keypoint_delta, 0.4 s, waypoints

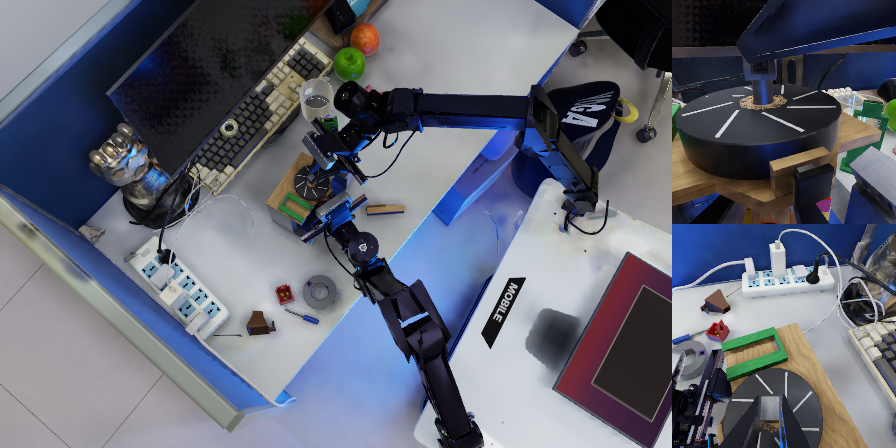R -46 1152 427, -69 51 -51, -59 0 80, 12. L -48 1232 419, -59 -3 81, 81 2 59, 26. Camera 1332, 0 96 27, 100 0 0

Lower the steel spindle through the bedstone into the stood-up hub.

R502524501498509511513510492 L500500500489500492511500508
